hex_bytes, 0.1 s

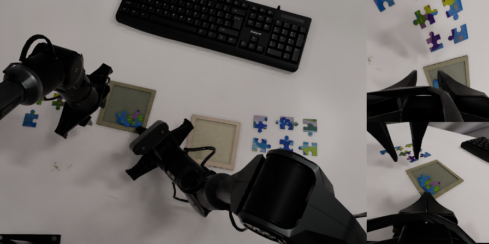R -96 838 266, -59 50 64, 74 0 68, 0. L -198 804 301, 2 100 1, 51 -2 86, 39. Camera 852, -1 94 33, 100 1 0

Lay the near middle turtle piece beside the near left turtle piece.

800800800800800800FFF78A83B8058027F57F49E9
